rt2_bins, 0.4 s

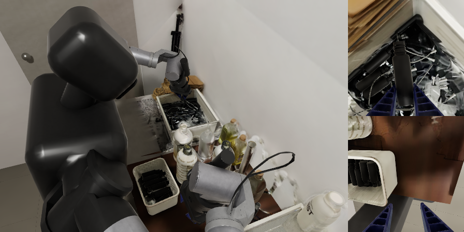R 216 -191 198, -6 30 -95, 0 -95 -30, 39. L 491 417 113, 33 24 -91, 66 -75 4, 24. Camera 65 -454 906, 28 66 -70, 92 -39 0

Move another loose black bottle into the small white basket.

0 128 128 128 128 128 128 157 123 124 134 127 129 126 230
